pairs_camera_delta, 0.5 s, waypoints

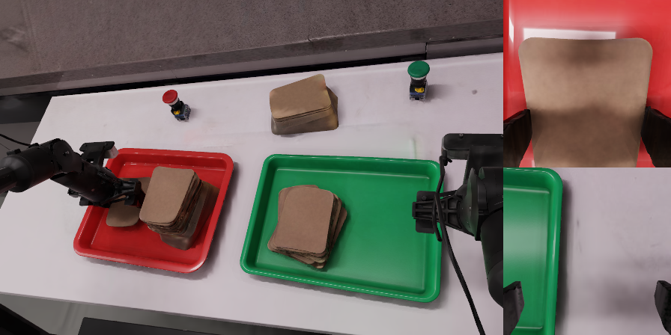R 302 61 564, 36 14 92, 93 1 -36, 99. L -269 71 896, 32 39 86, 94 -4 -34, 84. Camera 716, -31 -48 -82

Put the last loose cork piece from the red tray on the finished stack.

R: position x=+0 y=+0 z=+0 grip=+1 | L: position x=-5 y=-7 z=-9 rotation rx=+0.0 ry=-0.1 rz=+0.0 grip=-7
